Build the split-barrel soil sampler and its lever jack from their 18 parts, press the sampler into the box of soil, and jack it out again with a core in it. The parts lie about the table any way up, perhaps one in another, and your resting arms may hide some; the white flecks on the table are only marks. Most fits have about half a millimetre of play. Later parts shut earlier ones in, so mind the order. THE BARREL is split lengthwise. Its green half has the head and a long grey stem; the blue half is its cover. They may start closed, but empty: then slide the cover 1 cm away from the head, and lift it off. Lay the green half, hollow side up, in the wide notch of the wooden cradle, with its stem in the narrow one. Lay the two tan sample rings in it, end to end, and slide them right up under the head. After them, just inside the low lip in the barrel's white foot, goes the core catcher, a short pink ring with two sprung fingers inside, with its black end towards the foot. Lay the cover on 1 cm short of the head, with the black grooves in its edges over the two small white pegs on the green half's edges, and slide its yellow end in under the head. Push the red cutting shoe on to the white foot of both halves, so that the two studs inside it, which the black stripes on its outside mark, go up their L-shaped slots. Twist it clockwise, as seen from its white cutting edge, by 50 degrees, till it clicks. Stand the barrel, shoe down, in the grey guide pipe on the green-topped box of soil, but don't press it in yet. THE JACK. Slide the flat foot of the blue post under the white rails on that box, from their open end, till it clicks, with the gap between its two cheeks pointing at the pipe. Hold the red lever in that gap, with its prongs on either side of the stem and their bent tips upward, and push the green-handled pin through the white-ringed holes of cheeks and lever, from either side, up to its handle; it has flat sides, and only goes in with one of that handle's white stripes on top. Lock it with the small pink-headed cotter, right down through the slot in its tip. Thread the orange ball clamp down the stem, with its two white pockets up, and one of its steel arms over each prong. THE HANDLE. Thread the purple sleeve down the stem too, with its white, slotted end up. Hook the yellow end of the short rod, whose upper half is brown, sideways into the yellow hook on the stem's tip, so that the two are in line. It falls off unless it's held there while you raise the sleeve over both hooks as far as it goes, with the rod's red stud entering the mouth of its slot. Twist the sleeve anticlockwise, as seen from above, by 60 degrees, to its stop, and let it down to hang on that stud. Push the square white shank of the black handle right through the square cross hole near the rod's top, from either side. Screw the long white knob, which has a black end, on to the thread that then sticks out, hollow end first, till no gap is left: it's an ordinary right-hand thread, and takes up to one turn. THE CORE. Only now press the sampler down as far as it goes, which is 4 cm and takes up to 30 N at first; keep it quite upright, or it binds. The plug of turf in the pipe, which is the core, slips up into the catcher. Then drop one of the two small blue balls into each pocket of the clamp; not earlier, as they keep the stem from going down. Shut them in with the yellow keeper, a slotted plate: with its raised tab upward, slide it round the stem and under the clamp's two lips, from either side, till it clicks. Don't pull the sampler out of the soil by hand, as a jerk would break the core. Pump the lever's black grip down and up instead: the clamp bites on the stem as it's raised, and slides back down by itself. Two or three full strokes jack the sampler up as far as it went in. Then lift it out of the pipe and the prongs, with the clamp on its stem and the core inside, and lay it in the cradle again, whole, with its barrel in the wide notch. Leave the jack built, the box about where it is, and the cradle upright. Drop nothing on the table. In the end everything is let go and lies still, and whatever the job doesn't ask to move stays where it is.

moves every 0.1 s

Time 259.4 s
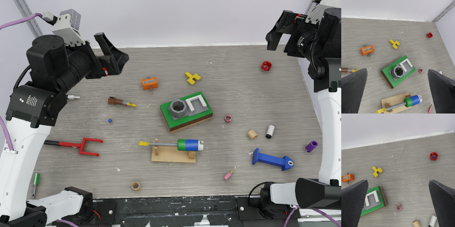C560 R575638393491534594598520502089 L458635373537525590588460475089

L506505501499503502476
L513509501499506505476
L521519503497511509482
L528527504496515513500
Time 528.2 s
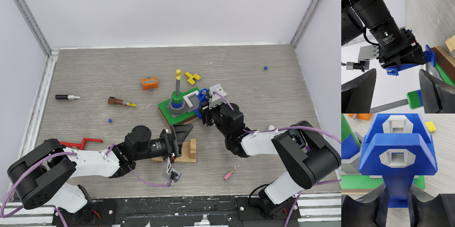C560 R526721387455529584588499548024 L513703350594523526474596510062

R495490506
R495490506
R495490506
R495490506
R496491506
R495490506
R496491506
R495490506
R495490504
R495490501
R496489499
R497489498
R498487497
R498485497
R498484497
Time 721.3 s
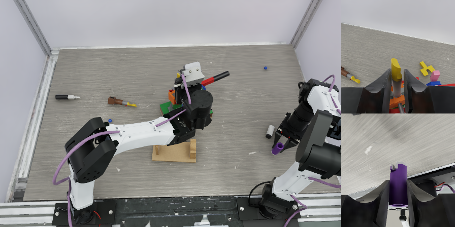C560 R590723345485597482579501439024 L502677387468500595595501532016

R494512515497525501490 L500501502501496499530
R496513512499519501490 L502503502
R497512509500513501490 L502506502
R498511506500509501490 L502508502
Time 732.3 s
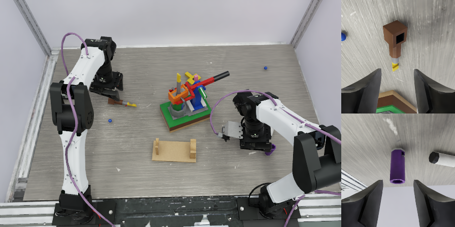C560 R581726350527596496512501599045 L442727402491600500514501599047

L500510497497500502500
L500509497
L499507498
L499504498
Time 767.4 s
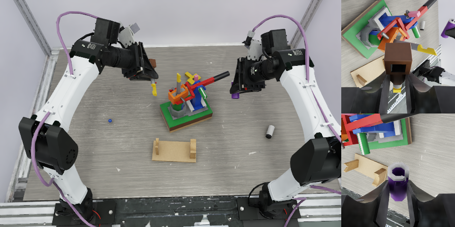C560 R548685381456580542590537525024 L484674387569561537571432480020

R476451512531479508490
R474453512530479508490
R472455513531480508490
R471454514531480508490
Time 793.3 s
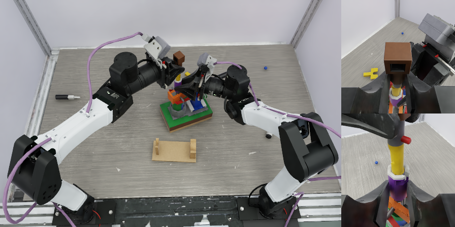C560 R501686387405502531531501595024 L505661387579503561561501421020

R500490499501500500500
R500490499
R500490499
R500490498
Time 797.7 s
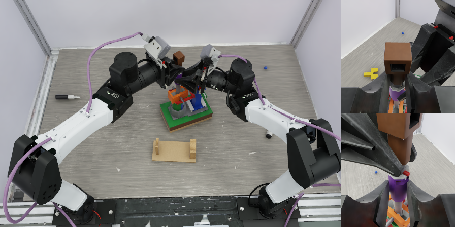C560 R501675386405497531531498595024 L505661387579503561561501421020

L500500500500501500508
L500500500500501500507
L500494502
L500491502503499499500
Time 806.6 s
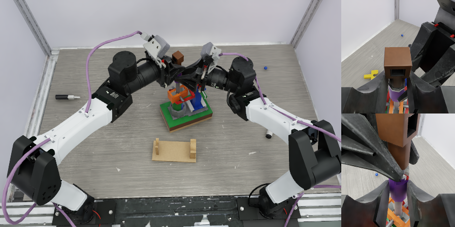C560 R501672386405495530530497595024 L505659387580501560560502420025

R501492500 L500502500
R500493499 L500502501
R500495499 L500502501
R500496499 L500502500
R501496500 L500502500
R500496499 L500502501
R500496499 L500502501
R500496499 L500502500
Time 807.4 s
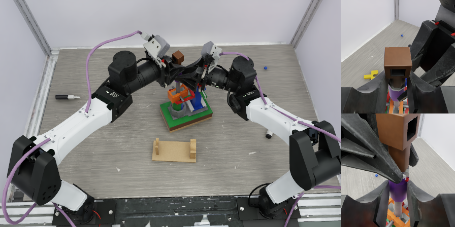C560 R501671386405495530530496595024 L505659387580501560560502420025

R500497500 L500503500
R500497500 L500503500
R500498500 L500503500
R500498500 L500503500
R500498499 L500503500
R500498499 L500503500
R500498499 L500503500
R500498500 L500503500
R500498500 L500503500
R500498500 L500503500
R499494497503495500500 L503498497501508500490
R499490495504490501500 L505493493502515499490
R499490495504486501500 L505493493502520499490
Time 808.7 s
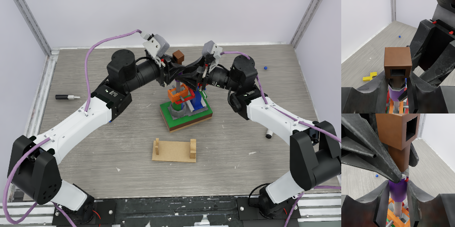C560 R501670386404495529529496596024 L506658387582500557557502418025

R498493495503483500500 L504497493501523500490
R497499496502482500500 L502503494500524501490
R496505498501481499500 L501510495498524503490
R497508498501481499500 L500513495498524503490
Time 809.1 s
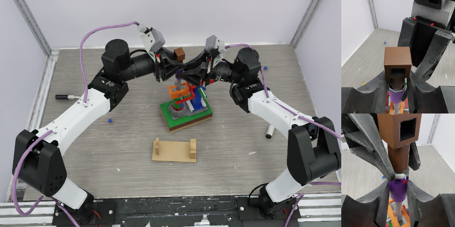C560 R501666385401493514515494599024 L507654385593497536536505407025

R497508498501481499500 L499513495498524503490
R497508498501482499500 L498513494498524504490
R498508499501483499500 L498513494498525504490
R498509501500485499500 L497513496498522504490
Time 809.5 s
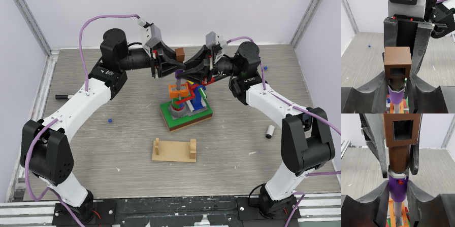C560 R501666384400493499499494600024 L507653384599498514514505401025

R498511503500487499500 L497514498498520504490
R498513504499490499500 L496518501497514504490
R498514505498494499500 L496520504496510504490
R498514506498496500500 L495523506496506503490
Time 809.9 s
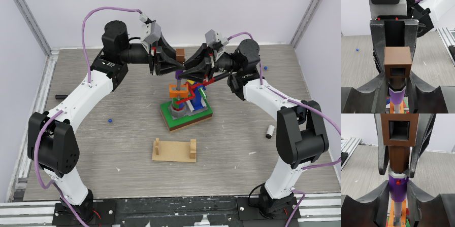C560 R501666384401493489489493599024 L508654383600499499499506400025

R498514507497498500500 L495522507496503503490
R498513507497499499500 L495521507496502503490
R498512506497499499500 L495520506496501503490
R498511506497500499500 L496519506496501503490
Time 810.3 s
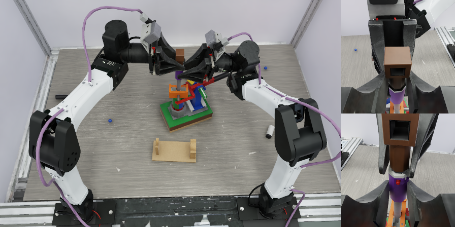C560 R501666384401492487488493599024 L508654383600499498498505400025

R499511506497500499500 L496519506496500503490
R499511506497500499500 L496519506497500503490
R499511506497501499500 L496518506497500503490
R499509505497501499500 L496516505497501502490
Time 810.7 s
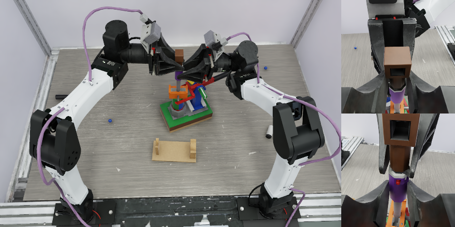C560 R501668385401492486487493599025 L507656384600500498498505400025

R499505503 L497512503
R500504502 L498511502497501502490
R500504502 L498511502497501502490
R500504502 L498511502497500502490
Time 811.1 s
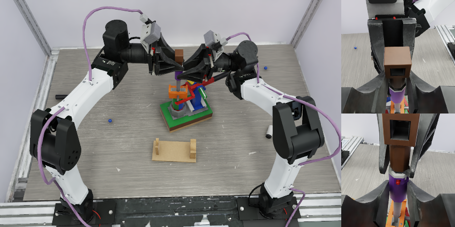C560 R501668385401492486487493599025 L507656384600500498498505400025

R499504502 L498511502497500501490
R499504502 L498511502
R500504502 L498511502
R500503502 L498511501497500502490
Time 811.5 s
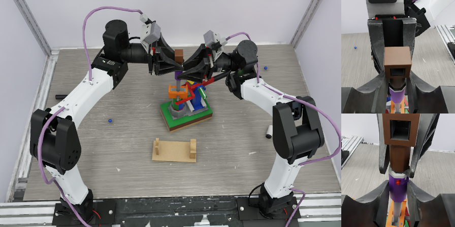C560 R501668385401493486487494599025 L507656384600500498498505400025

R500503501 L498511501497500502490
R500503501 L498511501497500502490
R500502501 L498510501
R500502501 L498509501
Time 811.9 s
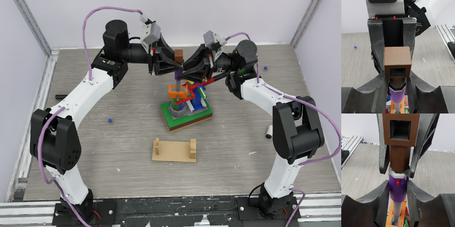C560 R501668385401493486487494599025 L507657384600501498498505400025

L498509501
L499509501
L499509501
L499509501
L499509501
L498509501
L499509501
L499509501
R499503500 L499509501
R498504500498502500500 L499509501
R498505500499503500500 L499509501
R499507501499504500500 L499509500
R500509501499505500500 L499509500
R500510501499506500500 L499508500
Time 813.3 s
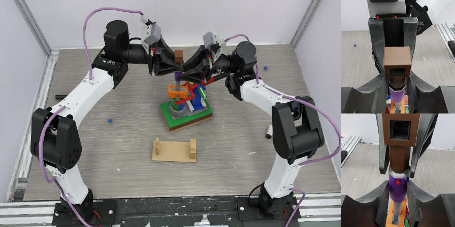C560 R501670386401493488489495599025 L507658385600501498498504400025

R500507499500505500500 L499504498
R500503498501504500500 L499498497
R500503497501503500500 L499497496
R500504497 L499497497
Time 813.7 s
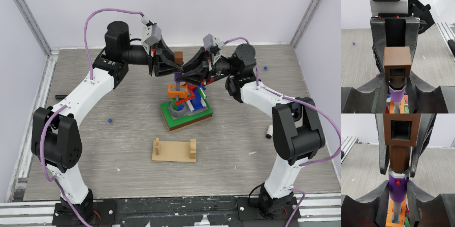C560 R501672386401492492492496600025 L507660385600502498498502400025

R500504497 L499497497
R500504497 L499497497
R500504497 L499497497
R500504497 L499497498
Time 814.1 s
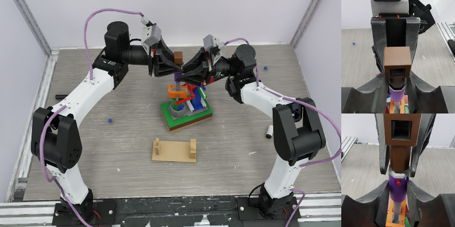C560 R501672386401492493494495600025 L506660385600502498498503400025

R500504497 L500497498
R500504498 L500497498
R500504498 L500497499
R500504498 L500497499
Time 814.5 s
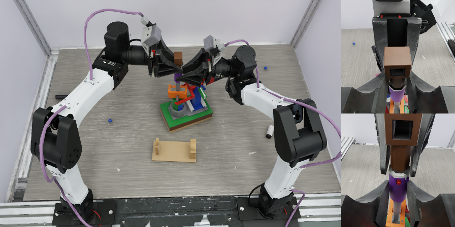C560 R501672386400492495495495600025 L506660385600502498498503400025

R500503498 L500497499
R500503498 L500497499
R500503498 L500497499
R500503498 L500497499
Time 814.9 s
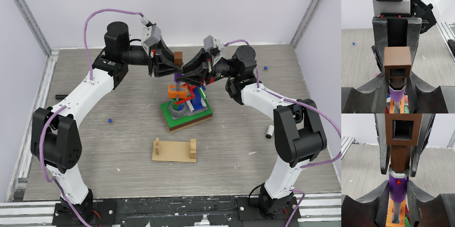C560 R501672386400492495495494600025 L506660385600502498498503400025

R500503498 L500497499
R500503498 L500497499
R501503498 L500497499
R500503498499499499522 L500497499
R500503498499499499522 L500497499
R500503498497499499518 L500497499
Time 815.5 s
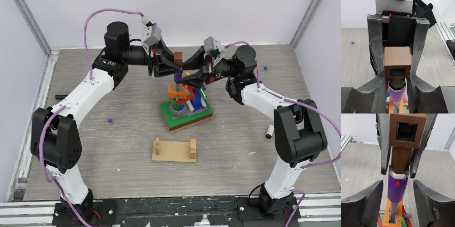C560 R501671386400492495495489599045 L506660385600502498498501400025

R500504498494499499500 L500498500
R500505498493499499500 L500498500
R500505498493499499500 L500498500
R500505498493499499500 L500498500
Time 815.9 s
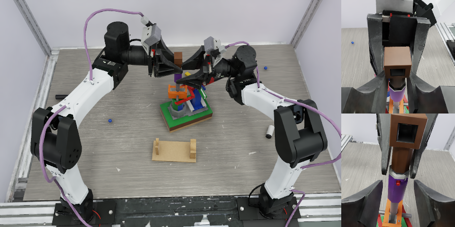C560 R501671386400492494495490599046 L506660385600502498498501400025

R500505498494499499500 L500498500
R500504499495499499500 L500498500
R500503500 L500498500
R500502500 L500498500
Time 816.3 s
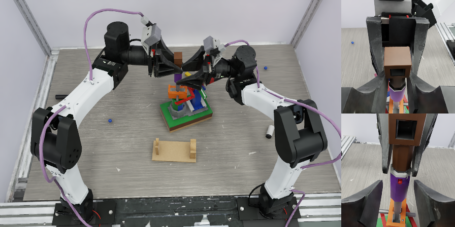C560 R501672385400493494494495600046 L506660385600502498498501400025

L500498500
L500498500
L500498500
hold
L500498500
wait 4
R506500502
R512501502
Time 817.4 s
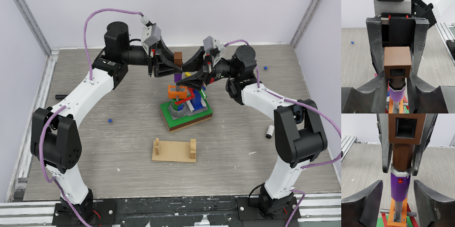C560 R501672385400493493494495600046 L506660385600502498498501400025

R520498506500503501500 L501494500502500499490
R528496510498507502500 L501490500503500498490
R527495512496511503500 L501488501503500498490
R522492511495512504500 L501485501503500498490
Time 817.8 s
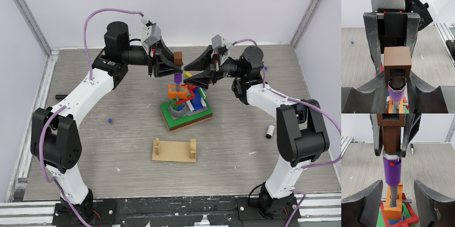C560 R507674388400493499499499600046 L506660385600502498498500400025

R516487509495513504500 L501482500504501498490
R514482511495515505500 L501480501504501498490
R518482514493520506500 L501482503503499499490
R522486517489523506500 L501486505502497499490
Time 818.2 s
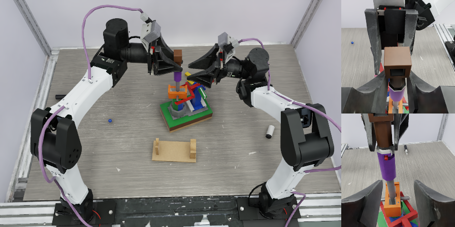C560 R511671389401490510510505599046 L506658385600503498498499400025

R525492519486526506500 L502489506503490499490
R526495520485527505500 L503491506503484499490
R528500520484528504500 L502490506503479498490
R529503519484529504500 L501487503505475498490
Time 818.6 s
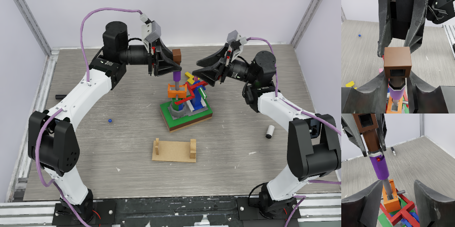C560 R516670392405490529527516595046 L505660387599505509509496400025

R532508518484529503500 L502481503506475497490
R534512517484529502500 L502480503507475496490
R536515515485529501500 L504480501507480495490
R537518513485529500500 L504480497507484495490
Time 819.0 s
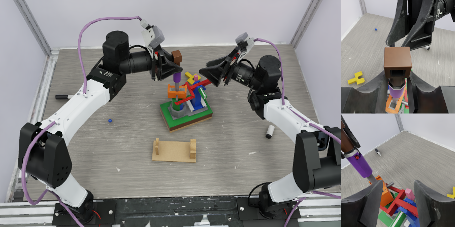C560 R524674396416497554551531580046 L505660387594508532532497405025

R539520509486529499500 L504480498507490495490
R541522507486529498500 L504480498507494495490
R543525504486529498500 L504480499507497494490
R544527501486529497500 L504479498507498494490
